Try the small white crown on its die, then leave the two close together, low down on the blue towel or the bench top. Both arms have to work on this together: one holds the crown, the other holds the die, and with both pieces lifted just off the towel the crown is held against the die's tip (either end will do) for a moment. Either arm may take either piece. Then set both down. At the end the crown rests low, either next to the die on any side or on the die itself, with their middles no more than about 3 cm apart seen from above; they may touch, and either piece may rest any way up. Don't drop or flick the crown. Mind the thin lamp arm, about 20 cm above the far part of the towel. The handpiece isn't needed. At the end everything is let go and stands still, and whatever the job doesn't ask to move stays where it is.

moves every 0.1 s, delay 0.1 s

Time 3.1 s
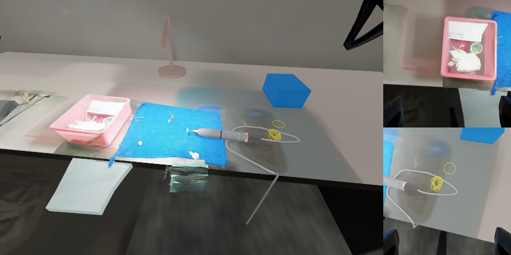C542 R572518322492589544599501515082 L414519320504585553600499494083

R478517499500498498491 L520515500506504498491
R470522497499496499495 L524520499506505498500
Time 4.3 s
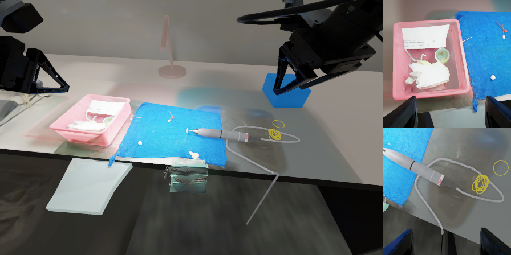C542 R546538320487593536594500534057 L434540321519575563597497476059

R476521501499497499491 L516514502506503499492
R470527499497495498495 L521521500506504499500
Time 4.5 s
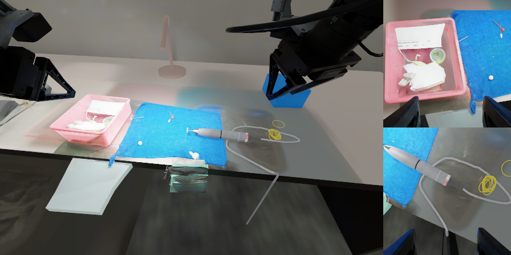C542 R542540320486593535593500536050 L436543321520574564596497473054

R481521499497497498500 L513514499504502499500
R480520499498497498491 L513514499504502499491
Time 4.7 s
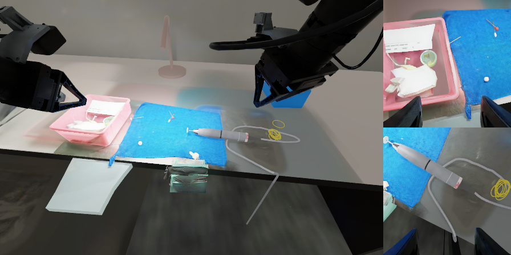C542 R537545320486594532592501539048 L440547321523572565595497470052

R475521499499496499491 L516513502507502498491
R468527498498494498500 L521520501507504498495
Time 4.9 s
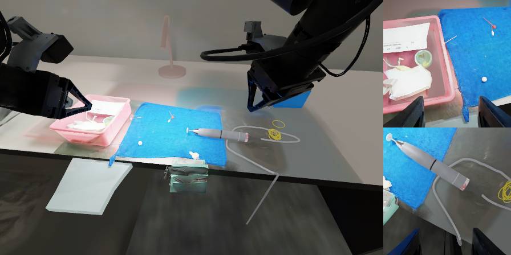C542 R534547320485594532591501541042 L443550322525570567595497468045

R480521498497496497500 L512515499504502499500
R480520498497496498491 L512516500503502500492
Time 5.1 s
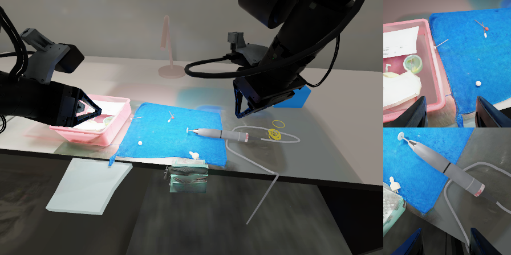C542 R528552319484594529589501545040 L446553321528567568593497464043

R475521500498496499491 L516518503505503499492
R467526499498494499500 L521526502505504499500
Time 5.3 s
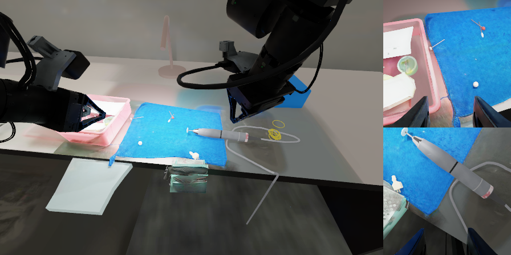C542 R525554319484595528588501547034 L449555322530565570593498462038

R477519498498496498500 L512521499
R478516499498496499491 L511519499501502501491
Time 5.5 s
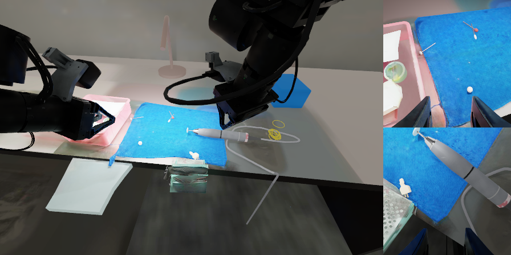C542 R520559319485596525587501550032 L452560322533563570591498459036

R476514501499496500491 L513515502504502500491
R472515502499495501500 L515518501503503500495
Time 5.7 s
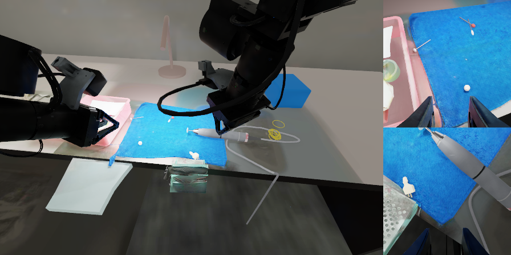C542 R518563318486596523586500552025 L455562322534562571590499457030

R473511503500495501500 L511518499502502500500
R475504504501496502500 L508513500
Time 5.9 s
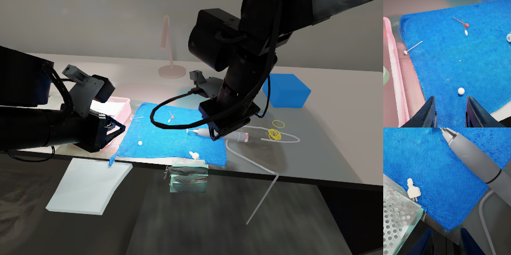C542 R516566317486597521584500554023 L457565323536561571589499455028

R478502505501497503500 L507510500502500500500
R480501505501498503500 L506508501502500500500
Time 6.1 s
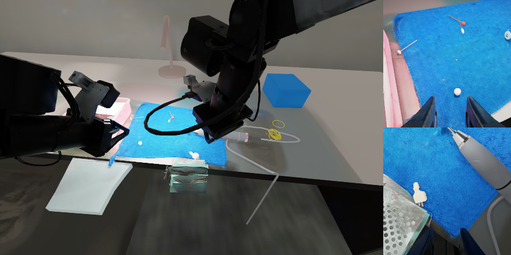C542 R513568317487597520583500556023 L459567322537560571589500454027

R482500504501498503500 L504507501
R483500504501498502500 L504506501501500500500
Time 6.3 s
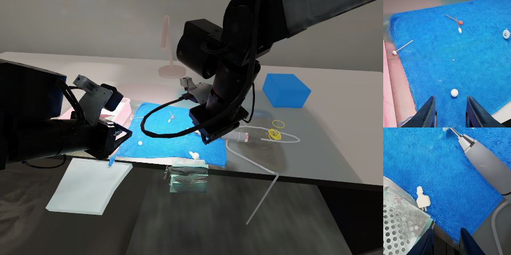C542 R511569318486597520583500556023 L460569322538559571588500453027

R483499504501498502500 L504505501
R483500504501498503500 L504505501502500499500
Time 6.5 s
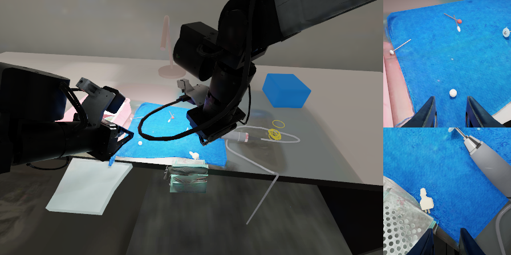C542 R510570317486597520582500557023 L461570323539559571588500452027

R484500504501498503500 L504504501
R486498504500499503500 L502504500
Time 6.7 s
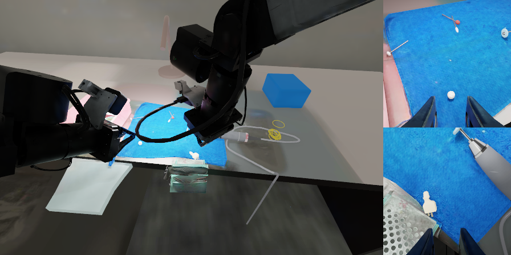C542 R509571317486597520582500558023 L462570323539558572588500452027

R488496504
R489495504
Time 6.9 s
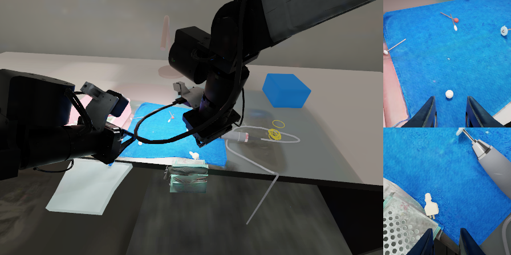C542 R508572317486597519581500558023 L462572323540558571587500451027

R490495503
R491495503
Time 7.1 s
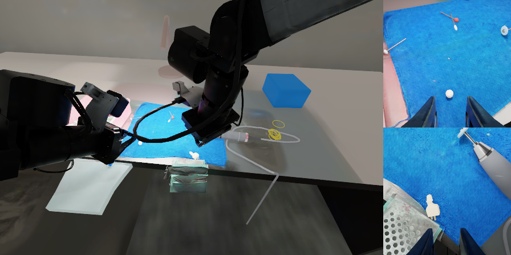C542 R507572318486597519581501558023 L462572323539558572587500452027

R491495503
R493496502
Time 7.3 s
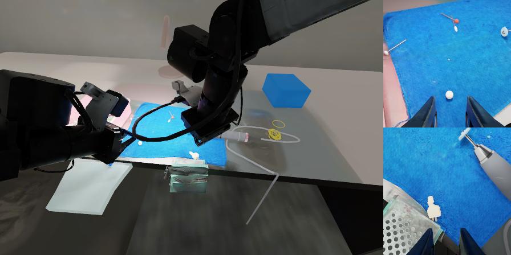C542 R507571318485597519581501558023 L462571323539557572588500452027

R496499501
hold
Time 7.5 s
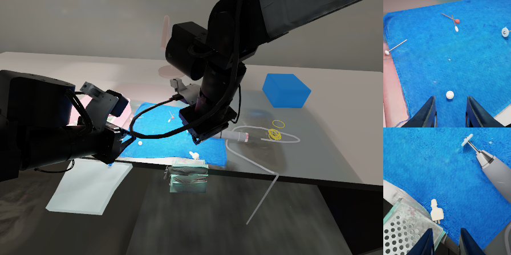C542 R506571318484597520581502558023 L462571323539557572588500452027

hold
hold
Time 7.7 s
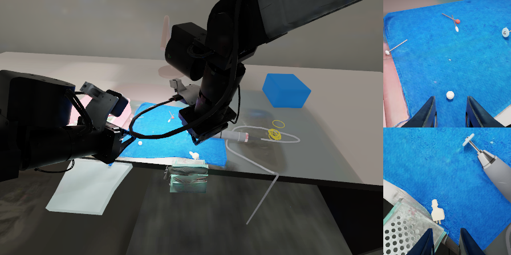C542 R505571318484597519581502559023 L462571323539557572588500453027

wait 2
R498503500501499500500 L503503504501501500500
R496507500502499501500 L506507509502501499500
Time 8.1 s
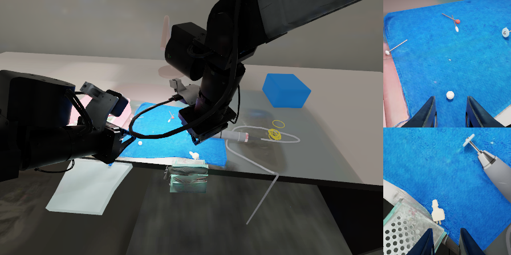C542 R505571318483597520581502559023 L462571323539557573588500453027

R495513499501499501500 L508514513502501499500
R498519497500499500500 L508516513502501499500
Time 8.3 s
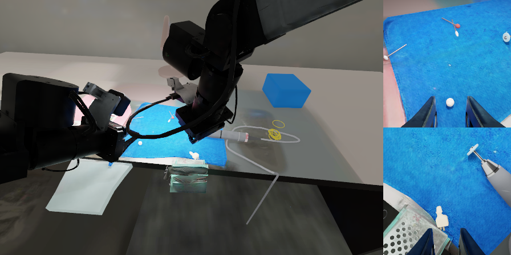C542 R503570320480596522580503559023 L463572325540554574588500453027

R503522494 L507515512
R507523491498499497500 L505513508
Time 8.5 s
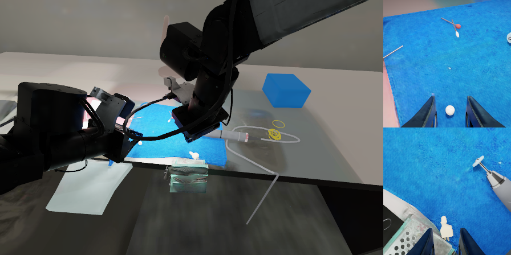C542 R501572320478595523580503560023 L465576327540553574588500453027

R508521491497499496500 L504509506500501500500
R509518492497500496500 L503504505
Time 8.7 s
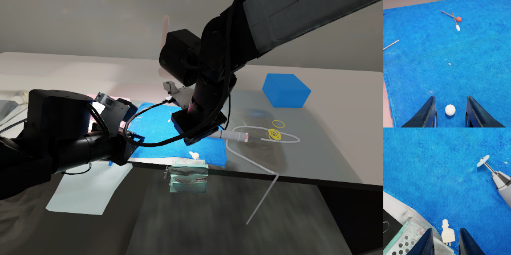C542 R500574320478595523580503560023 L465579328540554574588500453027

R509517493497500496500 L503503504499501500500
R509515493497500496500 L502503503
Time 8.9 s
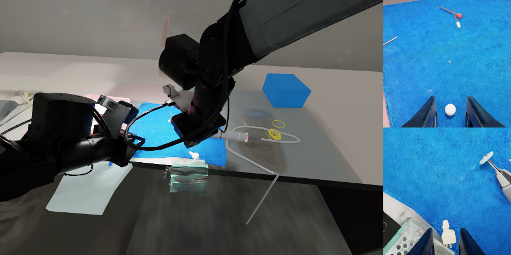C542 R500575320479595523580503560023 L465580328540555574588500453027

R510515492497500496500 L502504503499501501500
R510514492497500496500 L502503503
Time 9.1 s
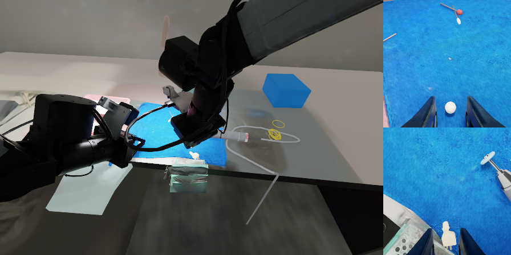C542 R500576320479595522580503560023 L465581327539556573588500453027

R510514492497500496500 L502502503499501500500
R510514493497500496500 L502502503
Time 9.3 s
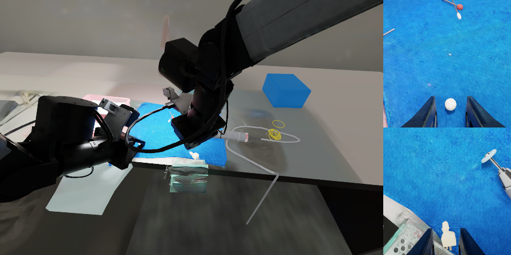C542 R500577320480595522580503560023 L465583327539557572588500453027

R510513493497500496500 L503500504
R510512493498500496500 L503499504
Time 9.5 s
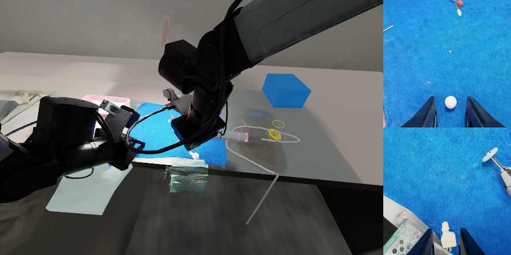C542 R501578320480596521580503560023 L464583327539558572588500453027

R509510493498500497500 L503497505
R509510493498500497500 L503497504
